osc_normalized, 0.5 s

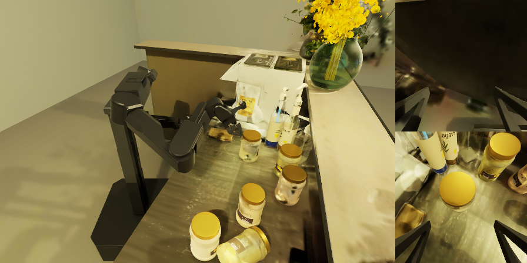R 631 -186 205, 64 9 -77, 13 -99 0, 99. L 416 257 -119, 85 8 -52, 1 -99 -14, 99. Base. Camera 436 -1052 779, 0 83 -56, 100 0 0

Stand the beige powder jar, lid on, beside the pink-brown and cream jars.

[-0.018, 0.065, -0.080, -0.008, -0.016, 0.025, -1.00, 0.000, 0.000, 0.000, 0.000, 0.000, 0.000, -0.98, 0.000, 0.000, 0.000]
